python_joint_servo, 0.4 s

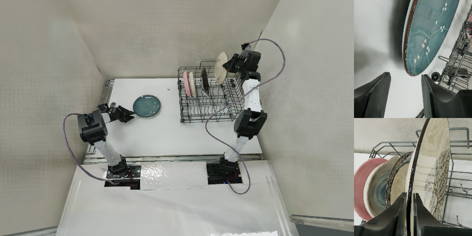R joints -13 110 114 -20 -32 12, 558 -333 344, 91 34 -24, 25 -90 -35, 6. L joints 20 109 52 2 51 -43, 390 293 45, 61 -60 -52, 38 -35 86, 36. Camera -182 2 952, 51 -3 -86, -3 -100 2
right.servo_j([-0.227, 1.928, 1.985, -0.345, -0.566, 0.206])
right.gripper.move(0.006)
left.servo_j([0.352, 1.906, 0.905, 0.043, 0.888, -0.751])
left.gripper.move(0.036)

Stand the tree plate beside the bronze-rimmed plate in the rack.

right.servo_j([-0.222, 1.918, 1.853, -0.249, -0.557, 0.162])
right.gripper.move(0.000)
left.servo_j([0.329, 1.955, 0.914, 0.105, 0.899, -0.776])
